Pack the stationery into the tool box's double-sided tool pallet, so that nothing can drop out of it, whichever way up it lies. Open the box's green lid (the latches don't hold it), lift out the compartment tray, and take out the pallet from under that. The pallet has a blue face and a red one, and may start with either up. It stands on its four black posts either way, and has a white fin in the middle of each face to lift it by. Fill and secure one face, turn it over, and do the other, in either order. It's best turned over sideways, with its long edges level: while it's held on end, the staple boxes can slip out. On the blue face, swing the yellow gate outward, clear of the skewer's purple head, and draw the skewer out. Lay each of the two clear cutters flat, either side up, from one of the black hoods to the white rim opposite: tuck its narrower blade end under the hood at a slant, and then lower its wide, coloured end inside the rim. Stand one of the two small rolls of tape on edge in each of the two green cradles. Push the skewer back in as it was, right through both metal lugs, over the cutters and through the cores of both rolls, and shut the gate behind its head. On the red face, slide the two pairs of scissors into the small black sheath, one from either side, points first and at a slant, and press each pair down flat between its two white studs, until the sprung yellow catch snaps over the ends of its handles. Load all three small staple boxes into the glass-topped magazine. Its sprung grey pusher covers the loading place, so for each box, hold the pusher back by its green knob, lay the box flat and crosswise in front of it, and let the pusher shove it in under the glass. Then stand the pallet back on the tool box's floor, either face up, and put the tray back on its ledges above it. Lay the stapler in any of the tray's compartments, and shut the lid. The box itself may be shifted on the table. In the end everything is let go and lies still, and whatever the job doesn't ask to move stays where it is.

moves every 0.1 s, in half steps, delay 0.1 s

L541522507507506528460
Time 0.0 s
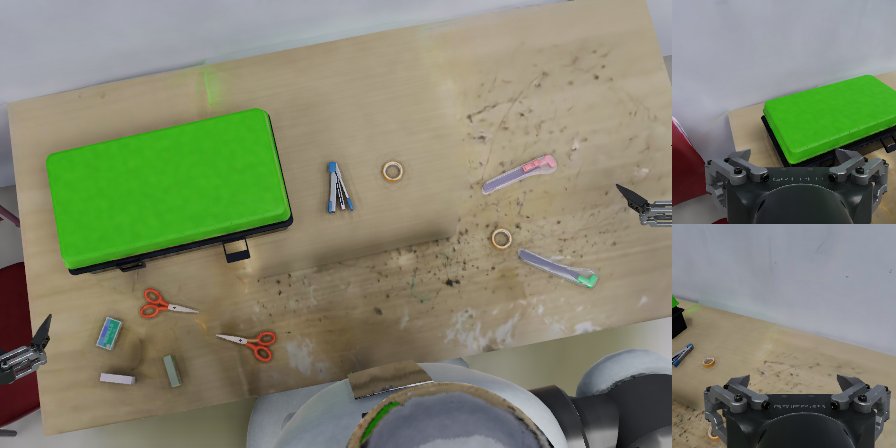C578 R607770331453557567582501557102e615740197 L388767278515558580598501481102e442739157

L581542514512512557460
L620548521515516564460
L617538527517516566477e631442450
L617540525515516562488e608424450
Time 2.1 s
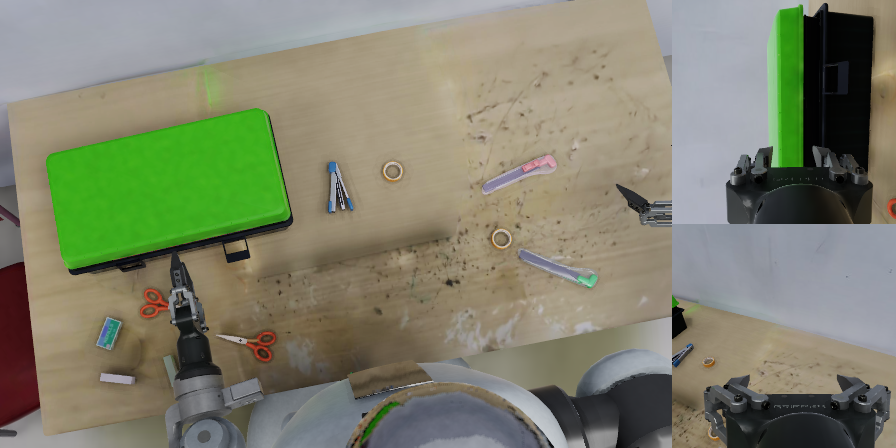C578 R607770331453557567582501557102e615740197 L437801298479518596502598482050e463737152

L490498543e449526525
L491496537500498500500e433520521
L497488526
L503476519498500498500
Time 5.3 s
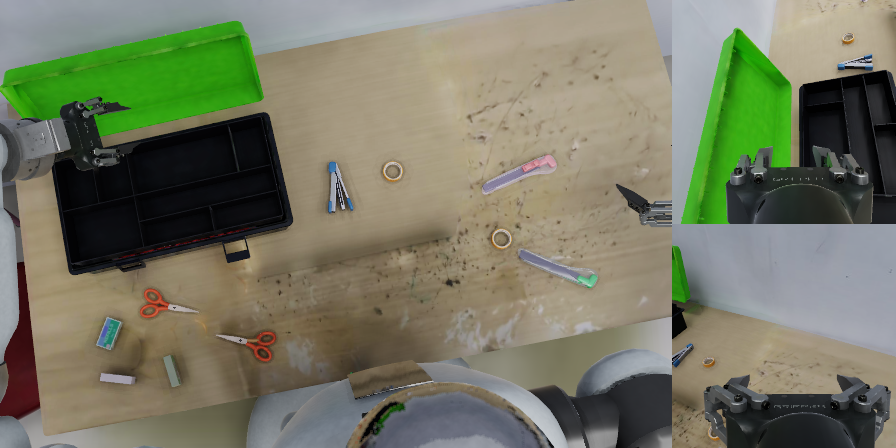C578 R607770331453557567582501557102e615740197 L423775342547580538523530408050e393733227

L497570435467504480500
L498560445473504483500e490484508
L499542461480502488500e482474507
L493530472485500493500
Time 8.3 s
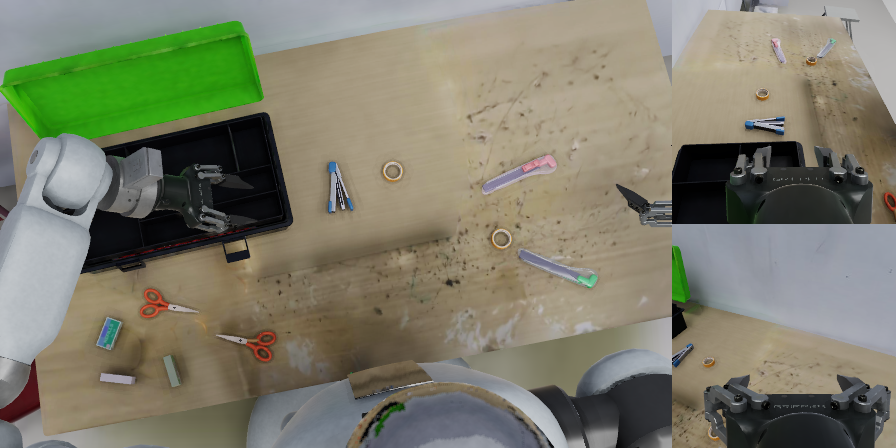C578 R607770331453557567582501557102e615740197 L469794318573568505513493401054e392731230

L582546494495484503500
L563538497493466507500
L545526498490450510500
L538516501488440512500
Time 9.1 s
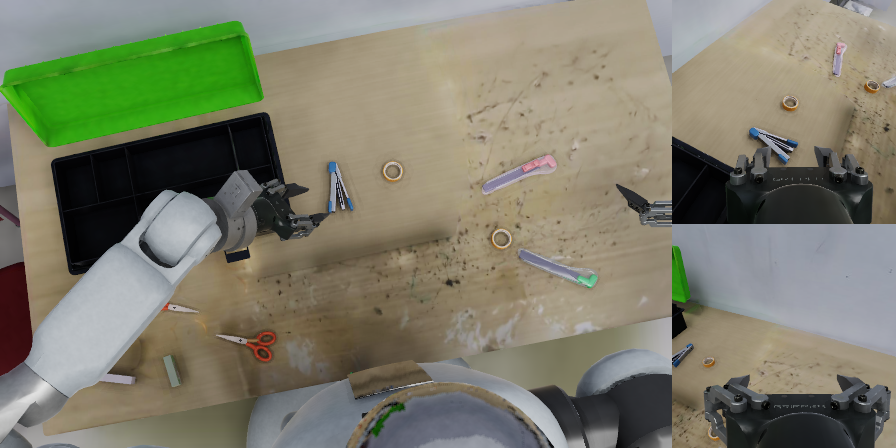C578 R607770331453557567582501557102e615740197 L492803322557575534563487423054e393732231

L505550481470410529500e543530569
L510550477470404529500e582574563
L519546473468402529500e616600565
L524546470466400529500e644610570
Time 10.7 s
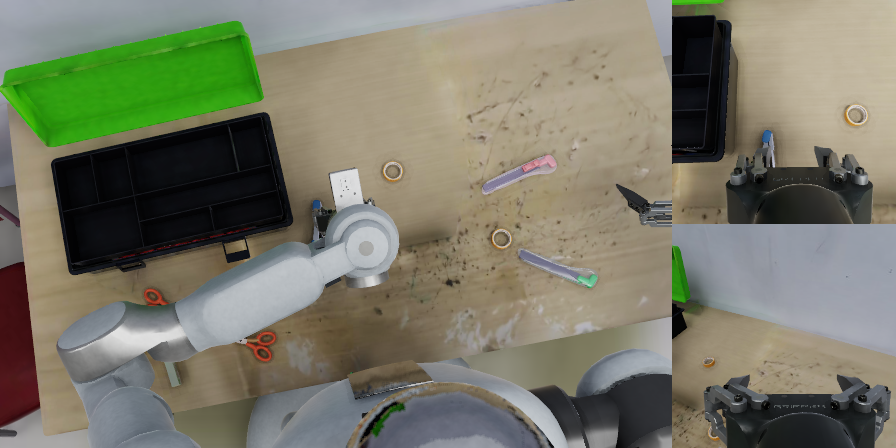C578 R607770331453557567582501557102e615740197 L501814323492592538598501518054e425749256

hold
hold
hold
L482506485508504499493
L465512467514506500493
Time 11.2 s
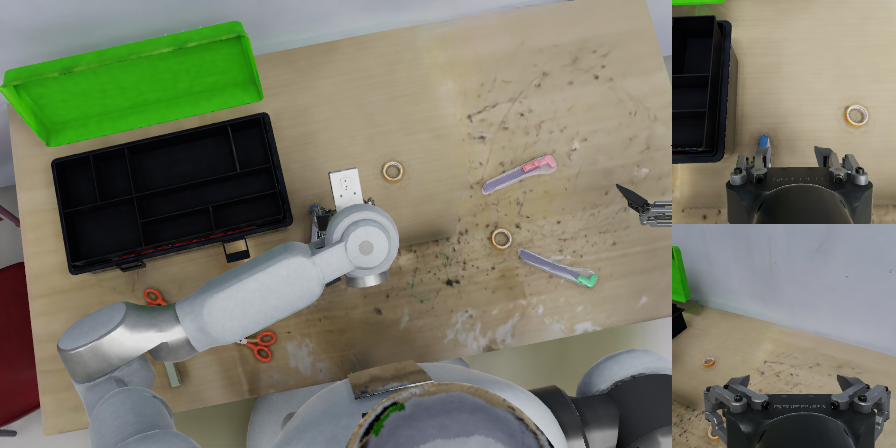C578 R607770331453557567582501557102e615740197 L501814323492592538598501518054e425749256

L459520446516508503495
L470514450518508503500
L484510465508506501500
L493522482502504498500
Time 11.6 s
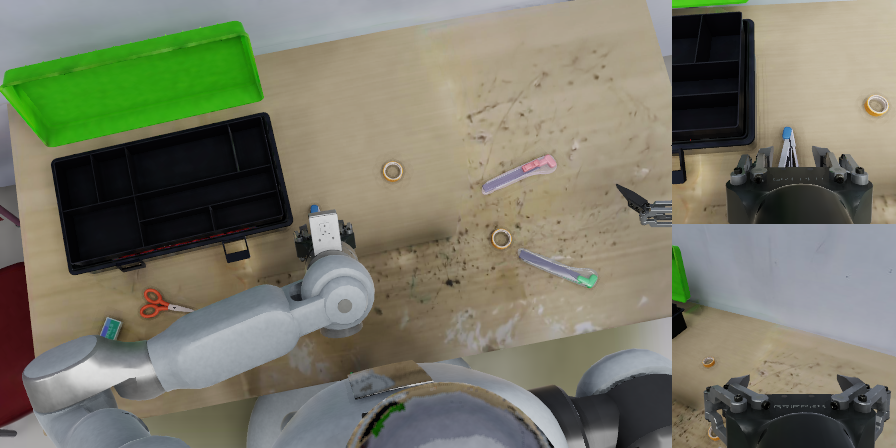C578 R607770331453557567582501557102e615740197 L492818315491586550599502514048e414748245

L494530499504502499500
L487532494
L494528497
L497524504
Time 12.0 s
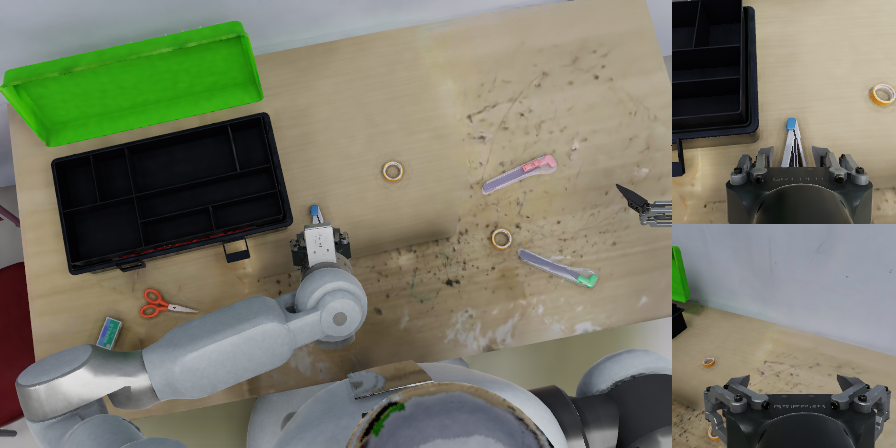C578 R607770331453557567582501557102e615740197 L491822314492585552599501512048e412747243

L498524502
L502518500
L502514500
L502514498
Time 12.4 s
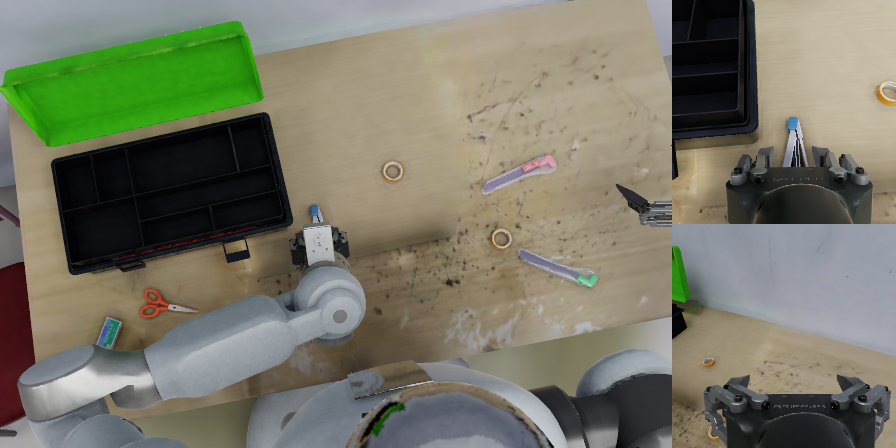C578 R607770331453557567582501557102e615740197 L491826315492585552599502513048e413748243

L500512500e504508487
L502512500e504508487
L502512500
L502510502
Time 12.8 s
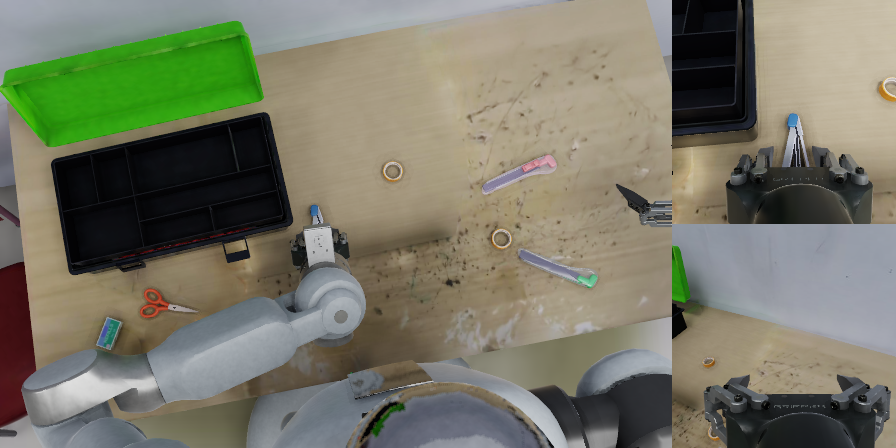C578 R607770331453557567582501557102e615740197 L491828315492585551599502513048e414749241

L500506500
hold
hold
hold
L502500500502500498460
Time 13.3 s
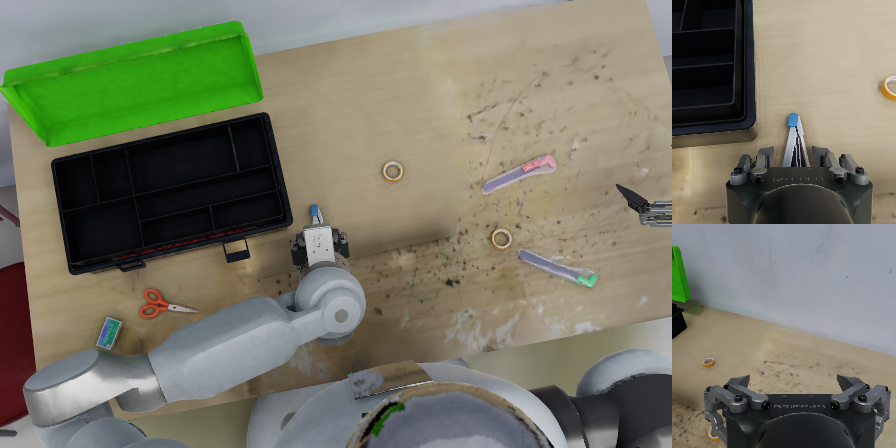C578 R607770331453557567582501557102e615740197 L491829315492585551599502513048e414749241

L500500500502500500460
L499502496500500500462
L501500496498500500475
L501500496498500500475
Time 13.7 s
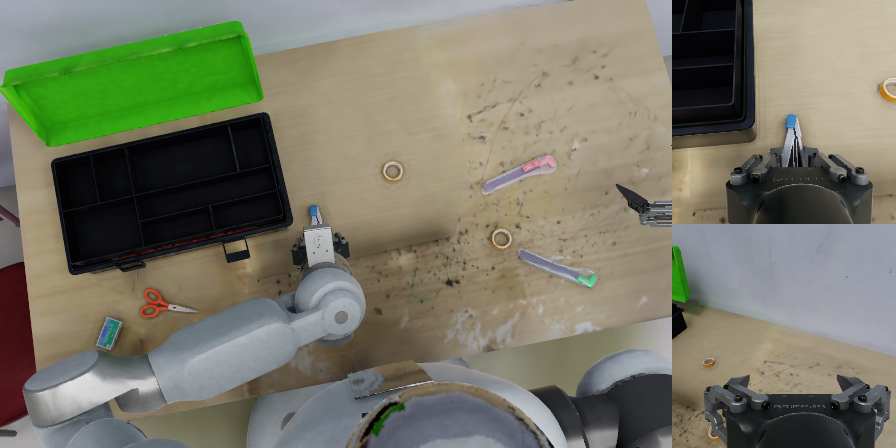C578 R607770331453557567582501557102e615740197 L491829316492585552599501513026e414749241

L500500498500500500475
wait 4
L500456500
L500410500
L504378509
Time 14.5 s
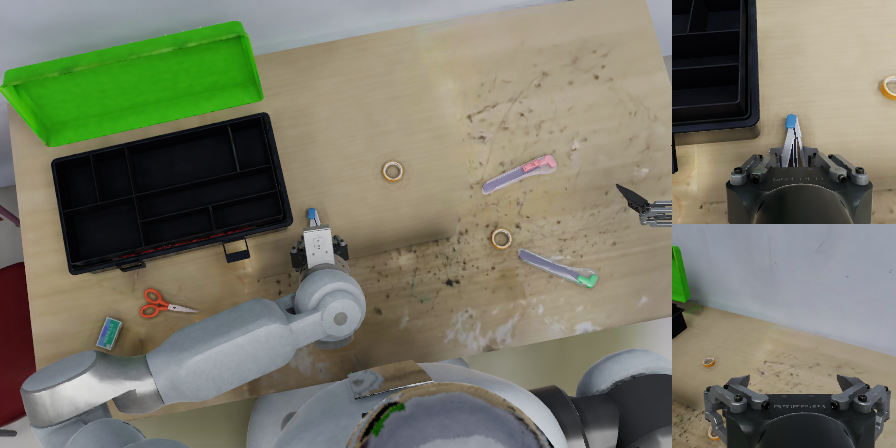C578 R607770331453557567582501557102e615740197 L490825314491586551599502513026e413748241

L505376507e498498500
L473398505510518500490e451470469
L445418500516534499490
L405448495522544504490
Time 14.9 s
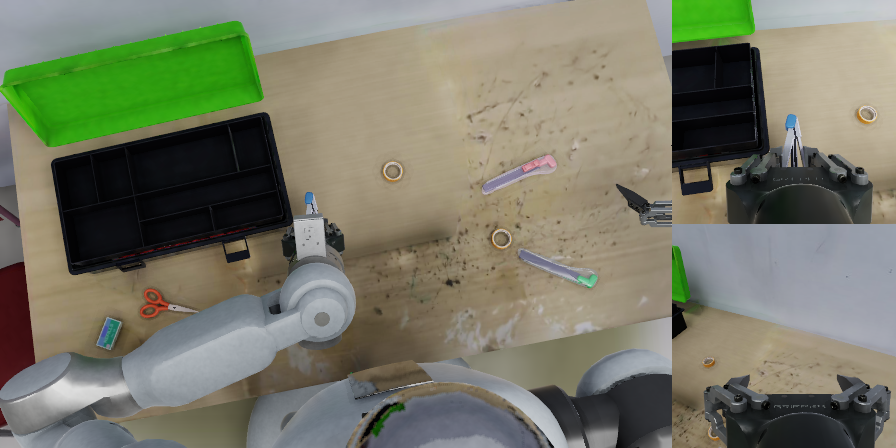C578 R607770331453557567582501557102e615740197 L487804315496583555600501505026e406742238

L403458499526550501490
L390482489519552509490
L388488490514550515490
L390494492511550518490
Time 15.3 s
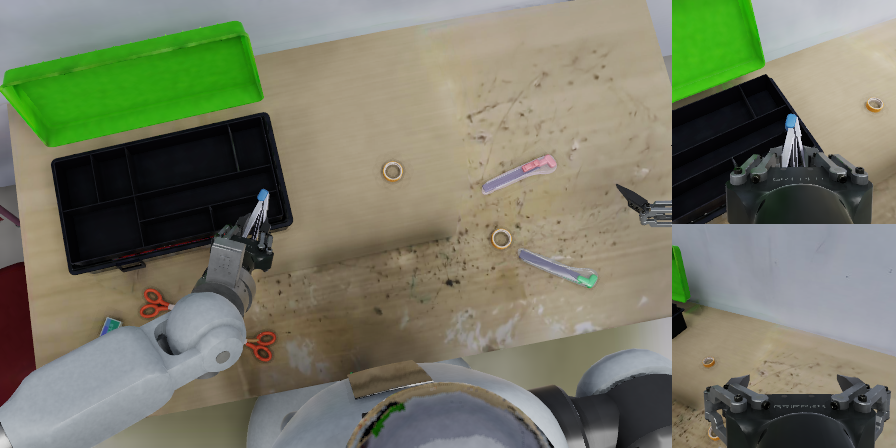C578 R607770331453557567582501557102e615740197 L466797314516573566595507469026e381713221

L381500495508548522490
L379504497498548520490
L376504498491548517490
L371498505489546516490
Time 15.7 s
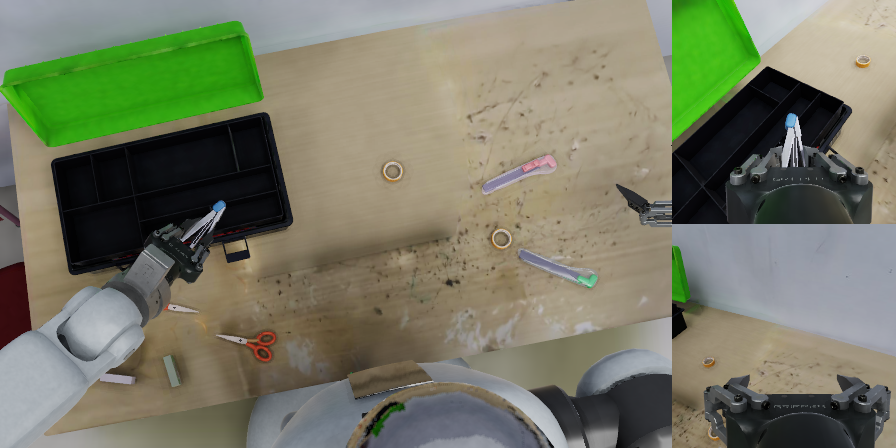C578 R607770331453557567582501557102e615740197 L445797311532575558574518436026e375691210

L371498507489546518490
L373498508484546509490
L371498505478546500490
L374508510478544498490
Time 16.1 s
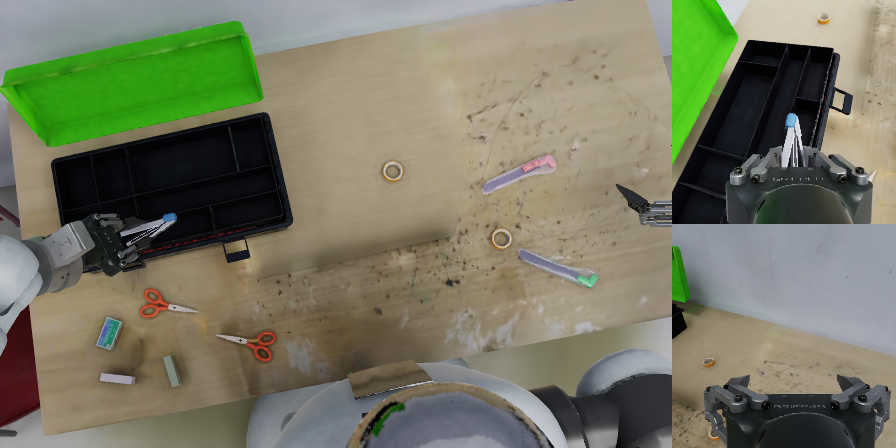C578 R607770331453557567582501557102e615740197 L423797309545583533543512411026e375688210

L382518511478542498490e513586575
L425536511488522500490e515574553
L459548515
L484552499
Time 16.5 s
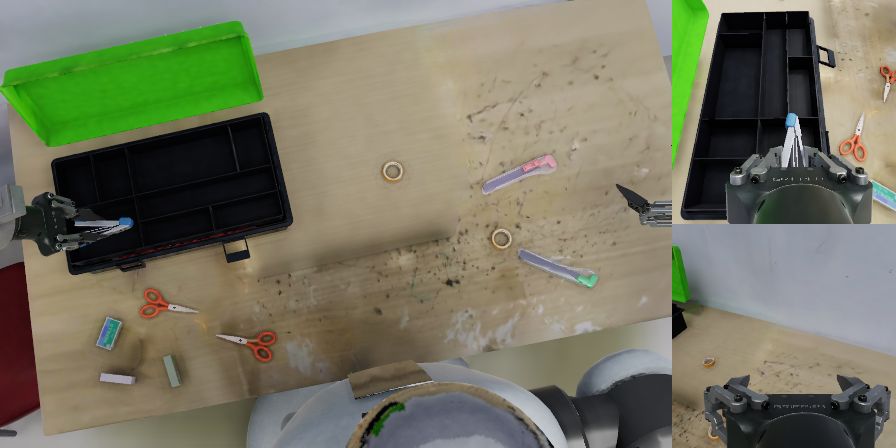C578 R607770331453557567582501557102e615740197 L406802310551585512521501402026e377701221

L498544502
L498532500
L498522500
L497510504
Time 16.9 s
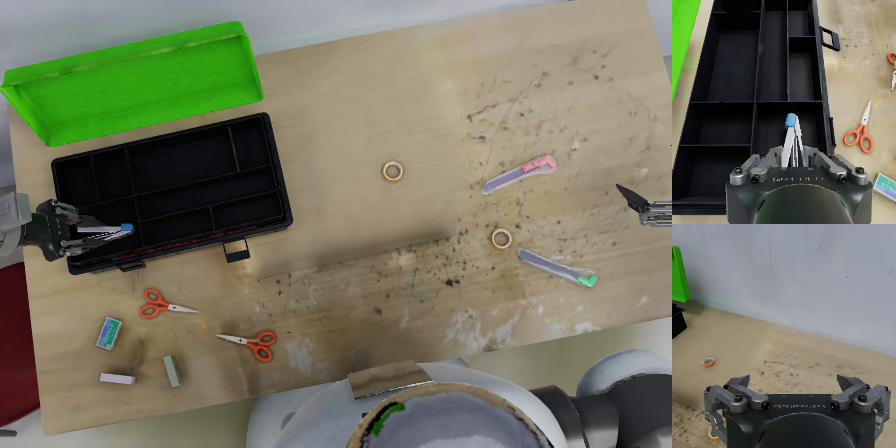C578 R607770331453557567582501557102e615740197 L405810310551585512521501402026e378704223

L500504502
hold
hold
L500504502
L502508502
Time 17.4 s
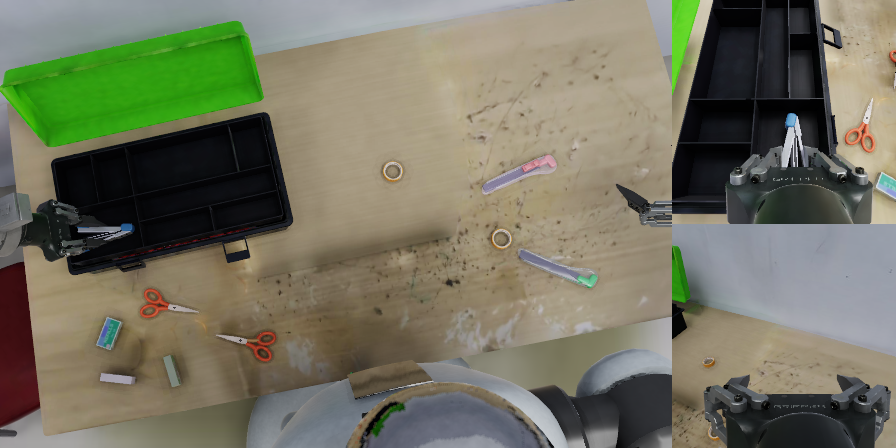C578 R607770331453557567582501557102e615740197 L404811310551585512521501402026e378705224

L502508500
L502510500
L500510502
L502508500
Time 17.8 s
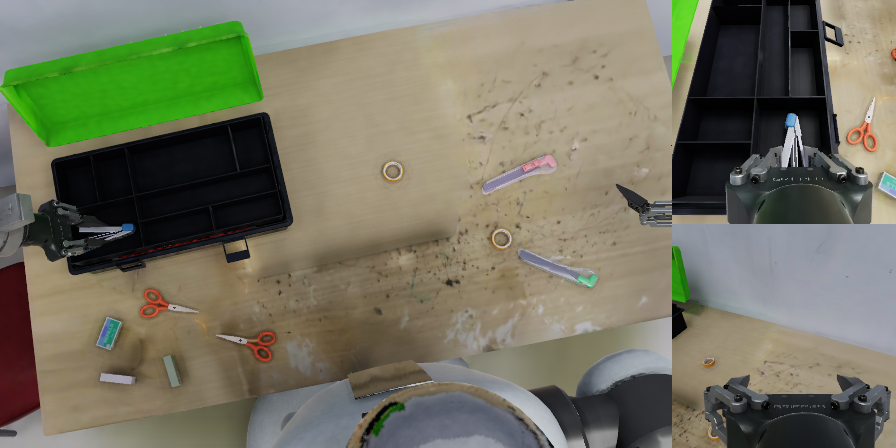C578 R607770331453557567582501557102e615740197 L404812311551585512521501402026e379706224

L500500500
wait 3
L500500500500500500522
L500500500500500500522
L500500500500500500520
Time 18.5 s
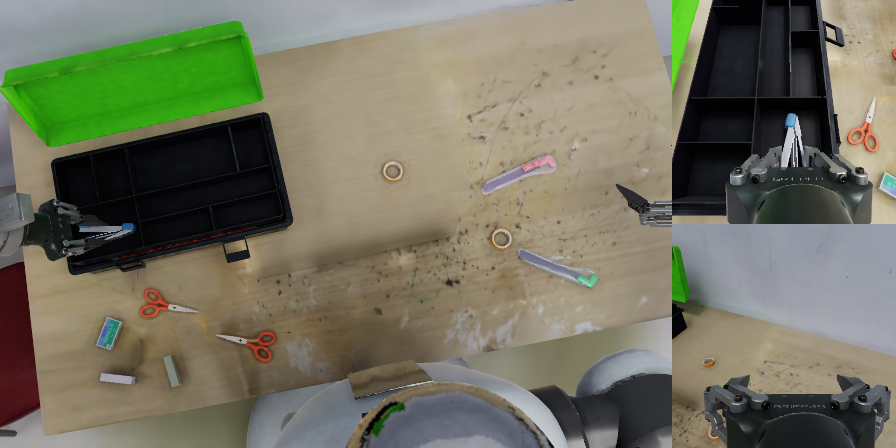C578 R607770331453557567582501557102e615740197 L404812311551585512521501402027e379706224

L500500500500500500507
L502464500
L504428503
L526424527503500494500
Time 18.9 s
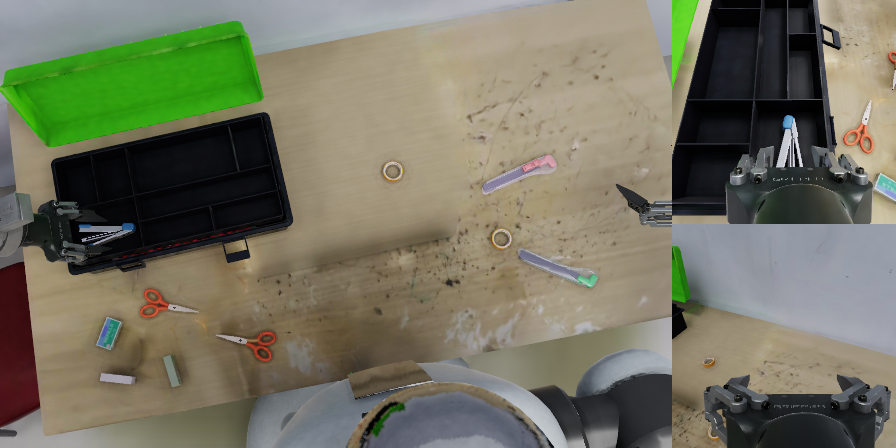C578 R607770331453557567582501557102e615740197 L405809310551585512522500402047e378705224

L553444546504500491500
L572466551504502489500
L571470555504502489500
L562476550502500488500
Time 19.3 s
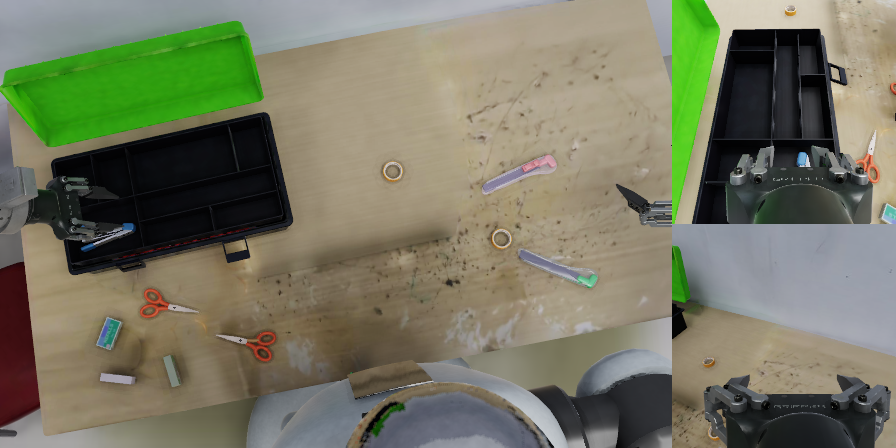C578 R607770331453557567582501557102e615740197 L414799318556582513521501402047e378704226

L553478546504500491500
L533486532503498494500
L524488523
L510492512
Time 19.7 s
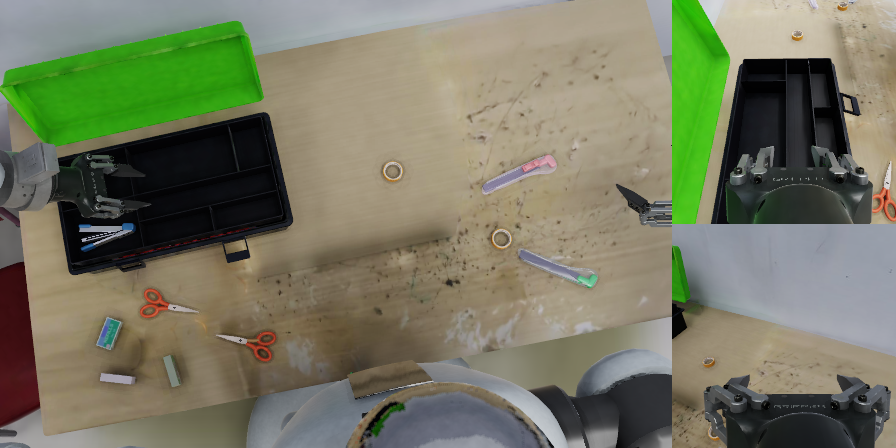C578 R607770331453557567582501557102e615740197 L424796325560579514522501402047e380708231

L505494507
L501496504
L501496504
L501496504
L499496504
L499496504
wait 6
L509526506500500498482
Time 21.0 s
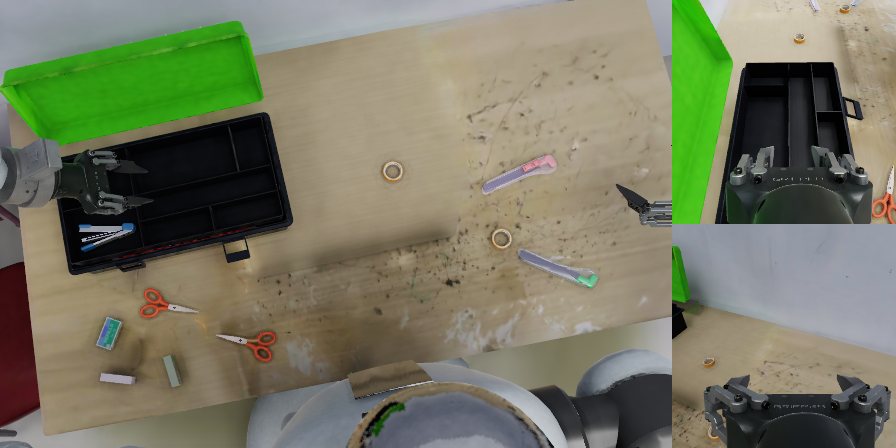C578 R607770331453557567582501557102e615740197 L425795326560578515522501402047e380708231

L515548509500500498482
L516554501498502500487
L509544497
L506536499
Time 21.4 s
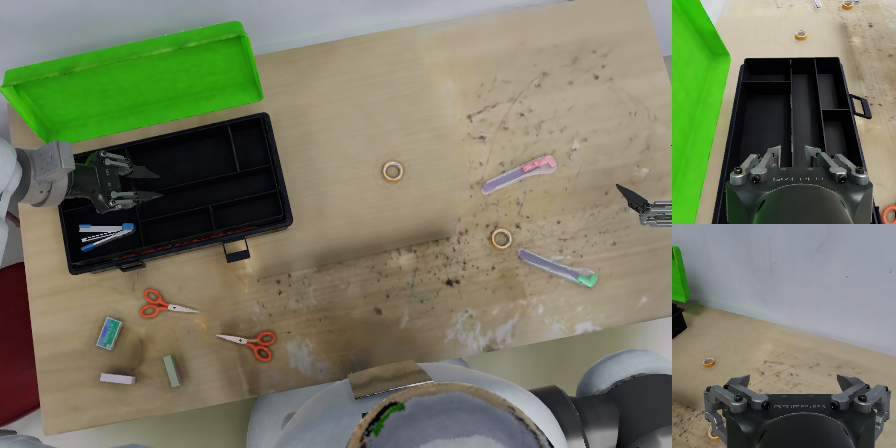C578 R607770331453557567582501557102e615740197 L427801328561578515521502402030e382711234

L509532497
L505524497
L505520497
L503520496
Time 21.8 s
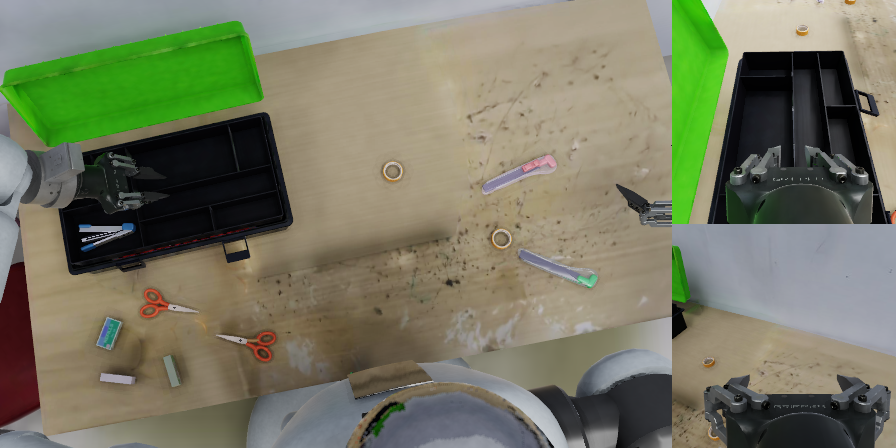C578 R607770331453557567582501557102e615740197 L429806329561578515521502402030e383714236

L505518495
L505516495
L503516494
L503518494
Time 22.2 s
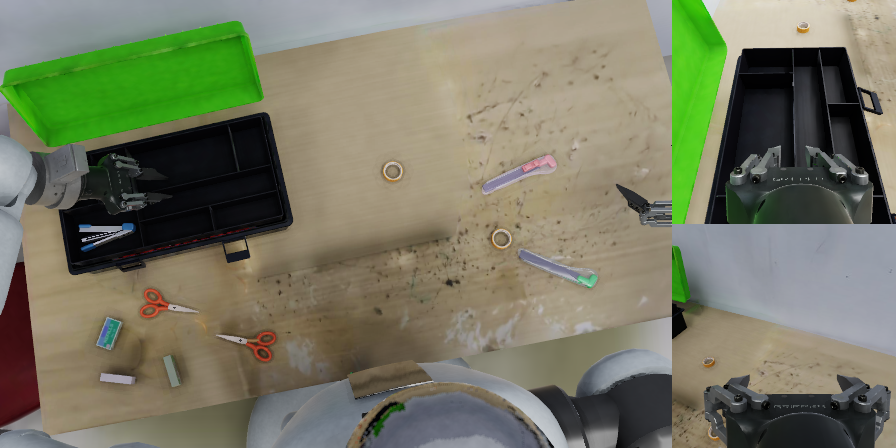C578 R607770331453557567582501557102e615740197 L429809329561578515522502402030e384715237

L503516496
L503512494
L501508494
L501506494
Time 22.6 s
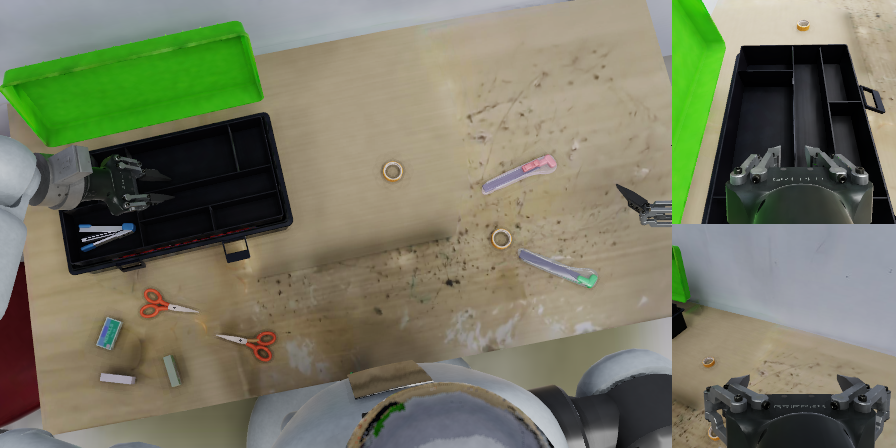C578 R607770331453557567582501557102e615740197 L430811329561578515522502402030e385716237

L501504496
L499504496
L501504496
L501504496
L501504494
L501504494
L501504496
L501504496
L499504494
L501504494
L501504496
L499504496
L499506496
L501504496
L501504494
L501504494
L501504494
L501504494
L501504496
L499504496
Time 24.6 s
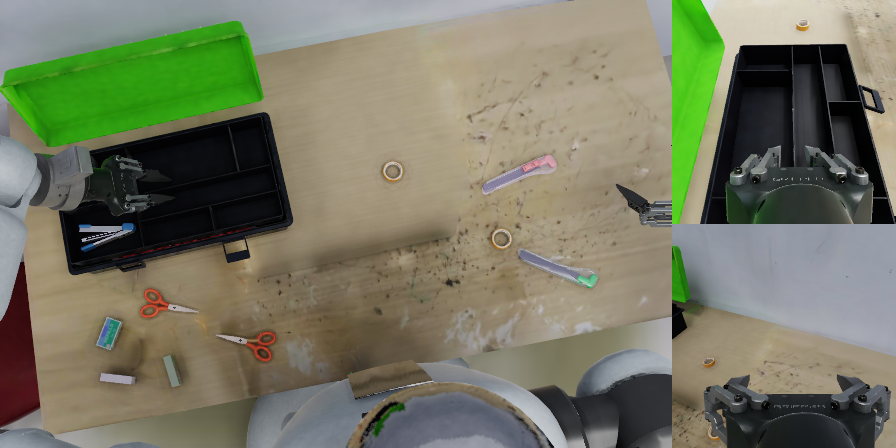C578 R607770331453557567582501557102e615740197 L430811329561578515521502402030e385716237

hold
hold
L498502498500500500470
L498502498500500500470
L500502500500500500480
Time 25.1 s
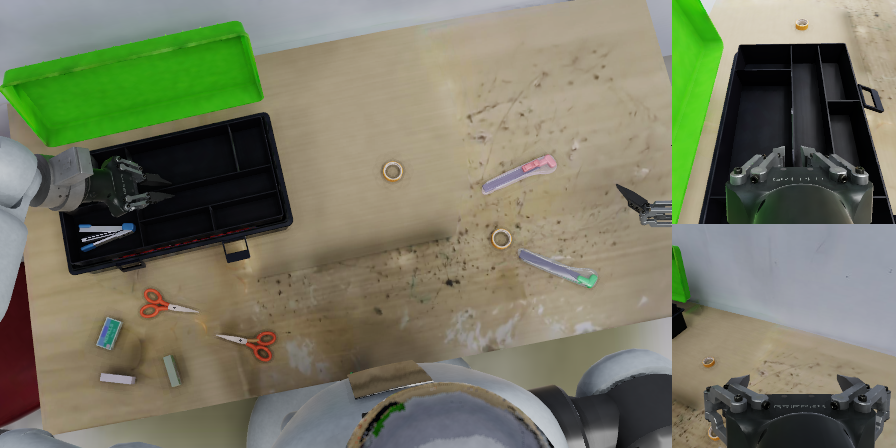C578 R607770331453557567582501557102e615740197 L430811329561578515521502402011e385716237

hold
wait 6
L500482500
L500464500
L500450502
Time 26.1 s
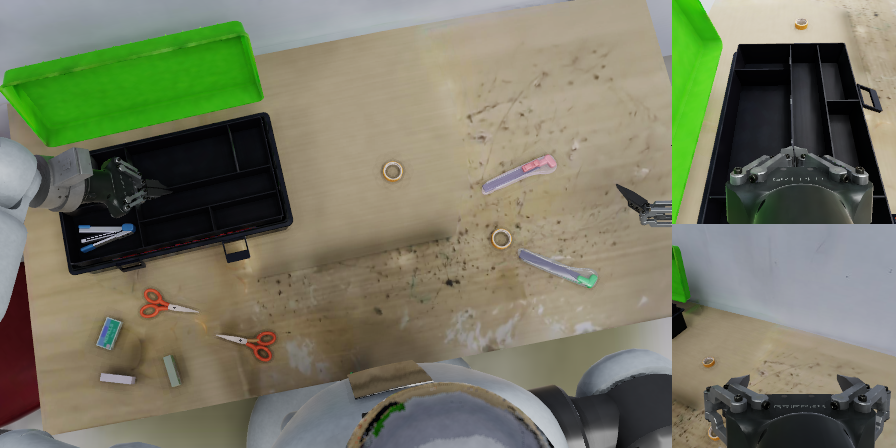C578 R607770331453557567582501557102e615740197 L430810328561578514521501402002e384715236

L503446507
L548452506
L593458504
L628472502
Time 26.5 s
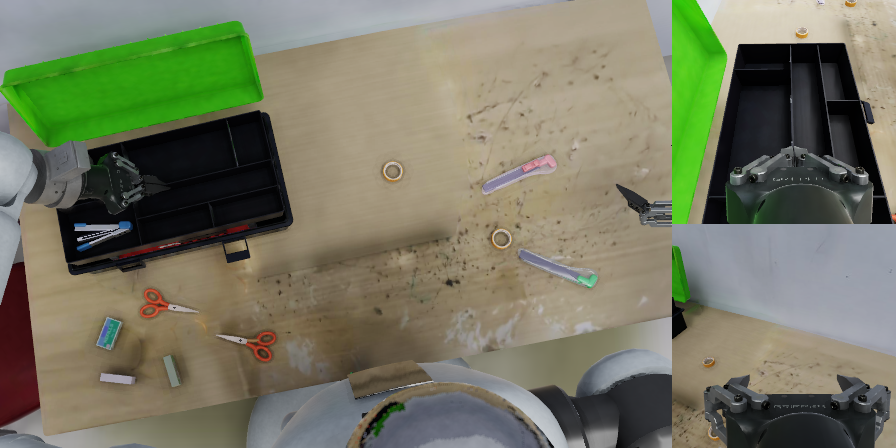C578 R607770331453557567582501557102e615740197 L434803328560579515523501403002e383713235

L628486501e519536509
L625496508500500498498e525548517
L622492520
L619490529503496496498
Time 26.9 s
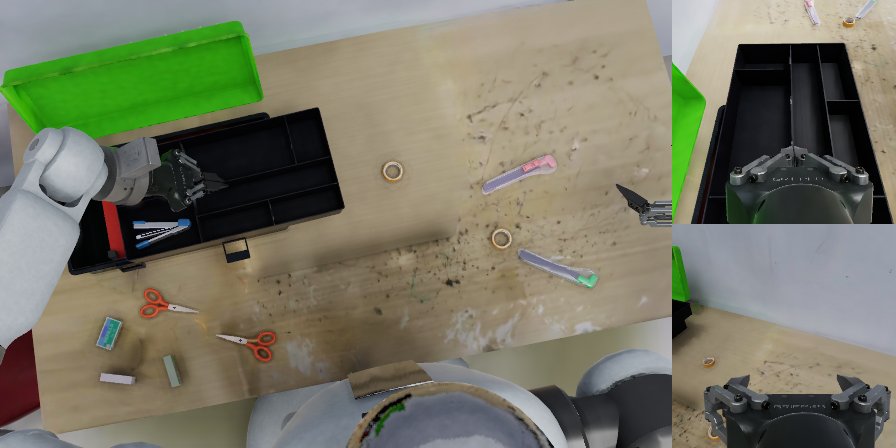C578 R607770331453557567582501557102e615740197 L458802329560579515523501403002e386719238

L616494533502494498498
L616496533502496498498
L618494531500496498498
L612494534500494498498e559550545
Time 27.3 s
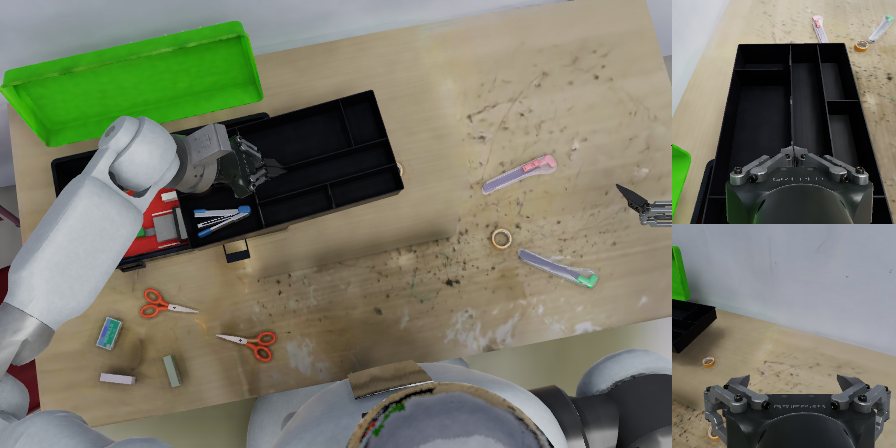C578 R607770331453557567582501557102e615740197 L481802336560578518527501404002e395728246

L614494535502494498498e565550544
L614496535502494498498
L612496534500494498498
L604504543500494500498
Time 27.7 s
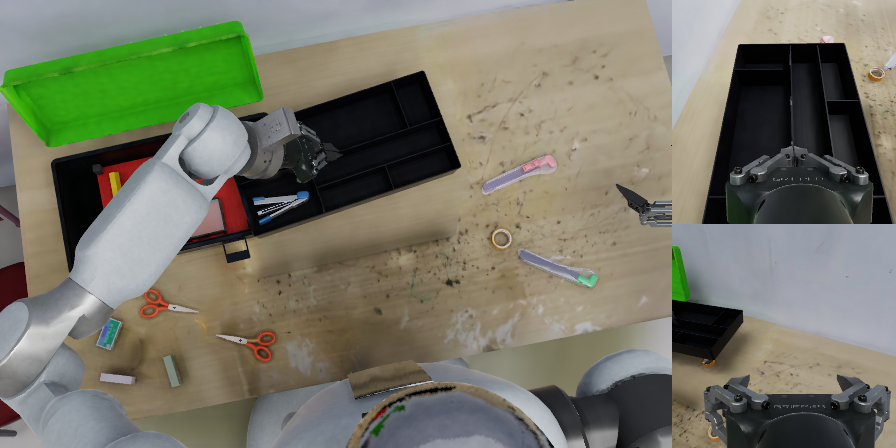C578 R607770331453557567582501557102e615740197 L504803342559578521531501405002e408737256

L596508556500494500498
L561526580500494500498
L529540599
L503552610500494502498
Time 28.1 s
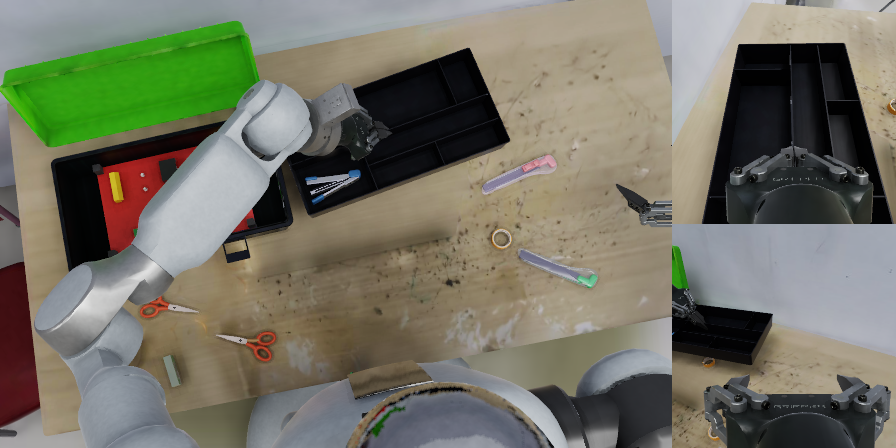C578 R607770331453557567582501557102e615740197 L521806354559578522534501406002e424741267

L501552610500492500498
L502558582498494500498
L496564556
L491560527
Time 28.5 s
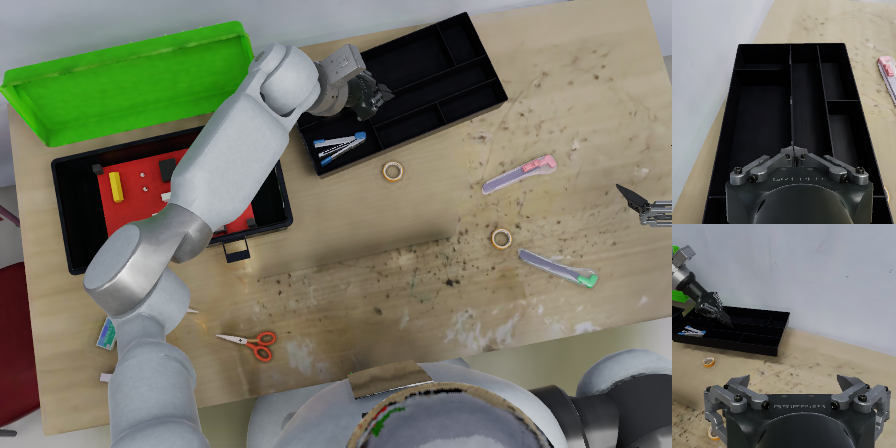C578 R607770331453557567582501557102e615740197 L523817372558577525537502407002e438738278

L492548511
L495530503
L502518500
L504504503
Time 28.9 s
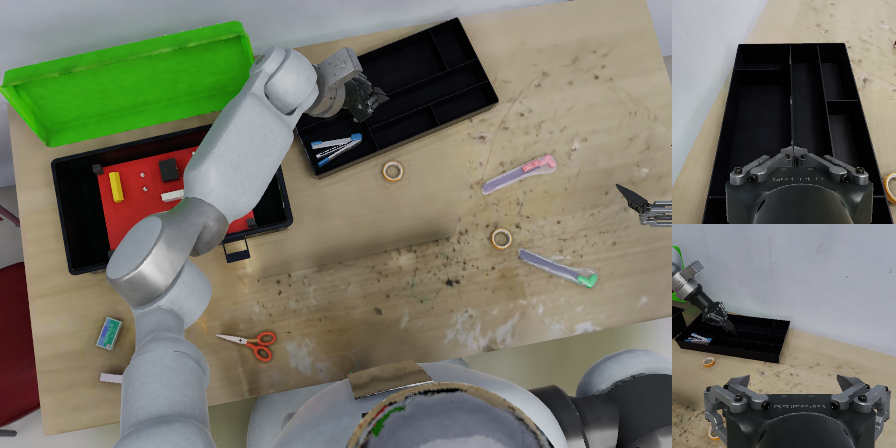C578 R607770331453557567582501557102e615740197 L522826374557578524537501407002e444738280

L504498503
L504496503
L504496503
L504496503
L502496502
L502494502
L502496502
L502496502
L502496502
L502494502
L502494502
L502496502
L502496502
L502496502
L502496502
L502496502
L502496502
L502496502
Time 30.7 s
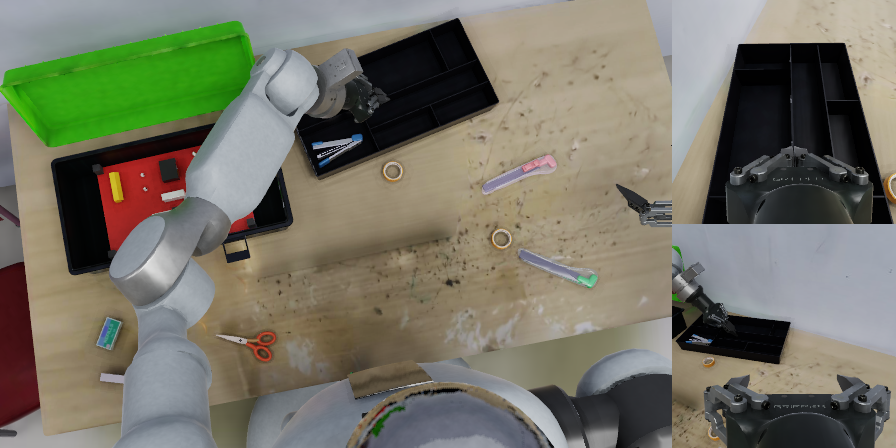C578 R607770331453557567582501557102e615740197 L522827375558578524537501407002e445738280

L502496500
hold
L502502500
L502506500
L502504500
hold
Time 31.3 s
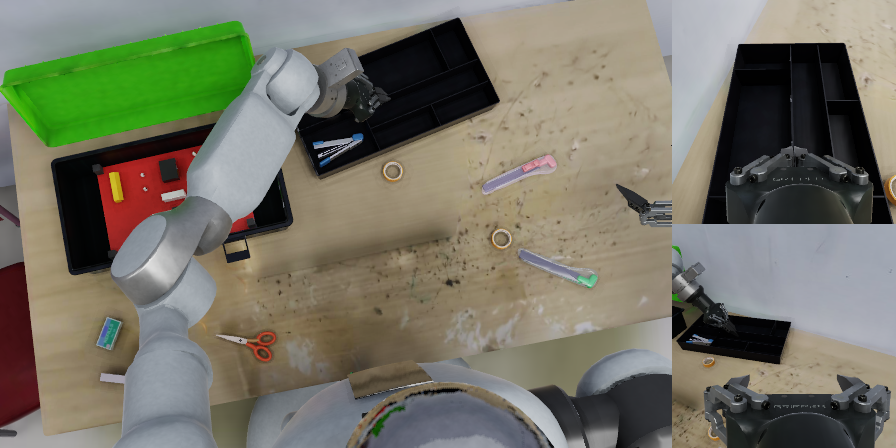C578 R607770331453557567582501557102e615740197 L523827375558578524537501407002e445738281

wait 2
L500502500500500500528
L500502500500500500528
L498502498500500500522
L496504497500500502507
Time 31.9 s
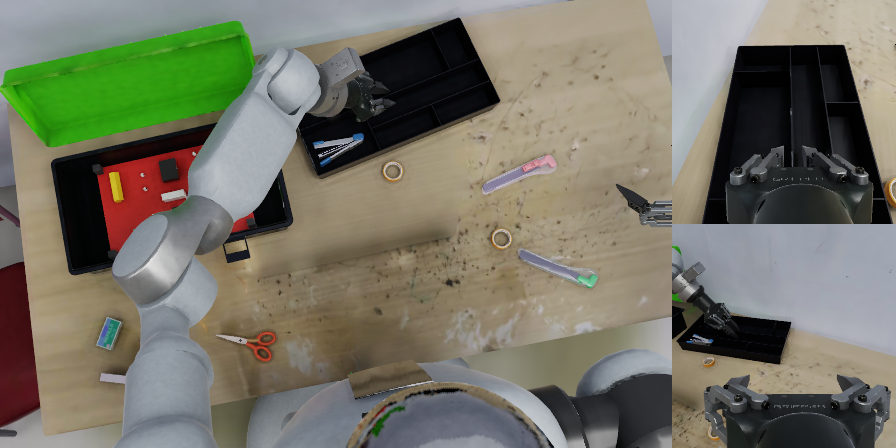C578 R607770331453557567582501557102e615740197 L523827375558578524537501407025e445738281

L480462488
L463424479
L447420458
L445438435
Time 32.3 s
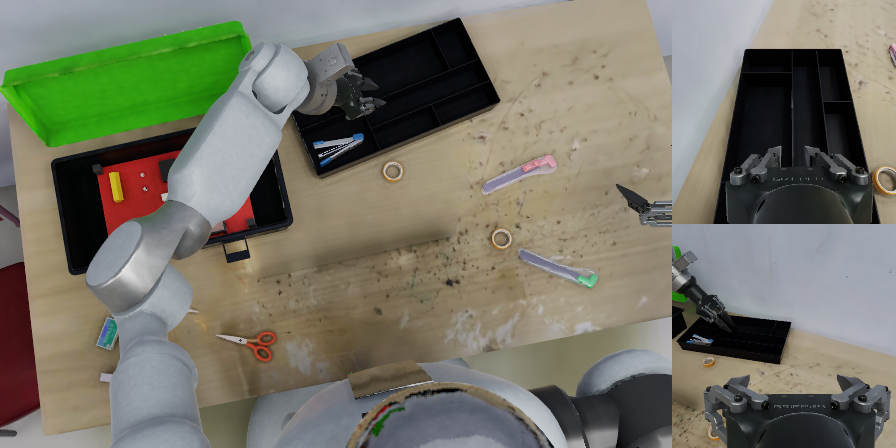C578 R607770331453557567582501557102e615740197 L517818373557578525538501408029e435738277

L438460416e394498434
L436466415e401492431
L434468415
L434470413
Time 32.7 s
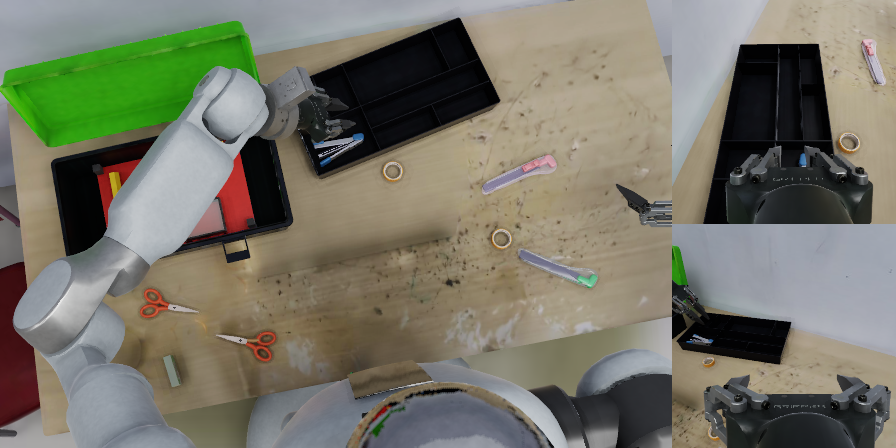C578 R607770331453557567582501557102e615740197 L503809358557578525538501407029e415736265

L432466417
L434466417
L429470418
L427472420
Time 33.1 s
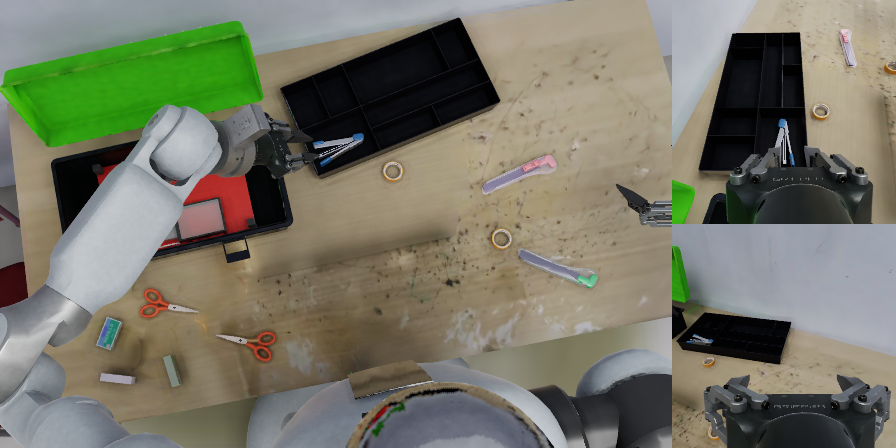C578 R607770331453557567582501557102e615740197 L488803342558578525538502407029e400732250

L413482440500504502500
L401492460499510506500
L388502478496510509500
L382508487496510511500
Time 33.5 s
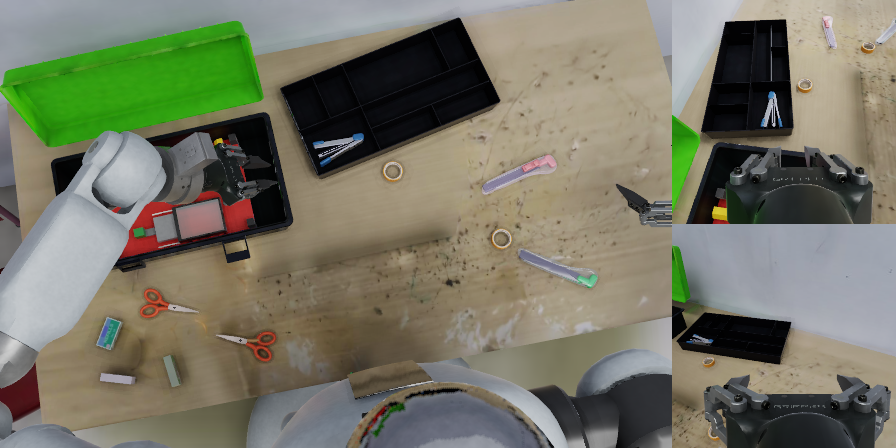C578 R607770331453557567582501557102e615740197 L470798332557579522533502406029e389723238

L382512487496510509500
L380512487496510509500
L378514486494508511500
L378514486494508511500
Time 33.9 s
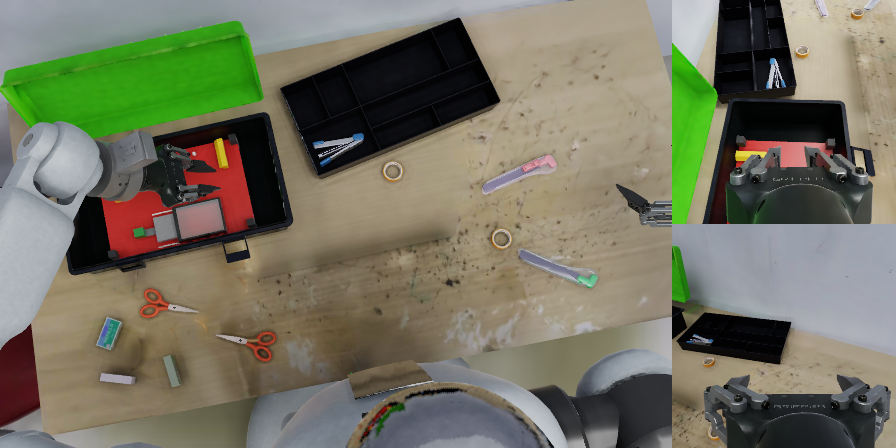C578 R607770331453557567582501557102e615740197 L448799330554583515524502403029e384716236

L395522487497504508500e496496489
L407528487497500506500e499502486
L435526486
L453518492497498504500
